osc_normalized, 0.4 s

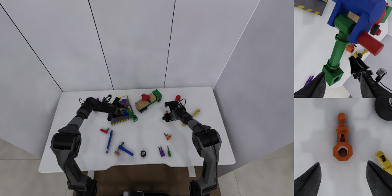R 414 -176 72, 34 7 -94, 22 -98 0, 56. L 393 128 188, 20 -73 -65, 66 -39 64, 44. Camera -105 -28 1071, 56 1 -83, 2 -100 -1

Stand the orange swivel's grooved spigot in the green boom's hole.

[-0.001, 0.001, 0.002, 0.000, 0.000, 0.000, -0.13, -0.029, -0.027, -0.071, 0.082, -0.139, -0.169, 0.09]
